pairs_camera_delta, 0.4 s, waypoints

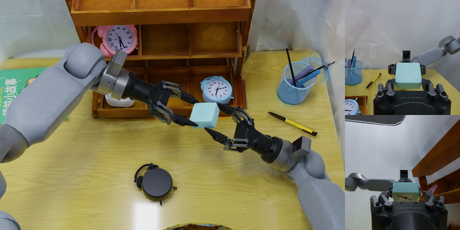R 93 2 1059, -85 -46 -25, 26 -79 56, 76. L 60 -2 1065, 92 38 11, -25 79 -56, 60. Camera 1167, 0 -45 -89

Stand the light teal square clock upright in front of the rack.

R: position x=+0 y=+1 z=-1 rotation rx=+0.0 ry=-0.4 rz=+0.1 grip=-41 | L: position x=-1 y=-1 z=-1 rotation rx=+0.0 ry=+0.0 rz=+0.0 grip=-41
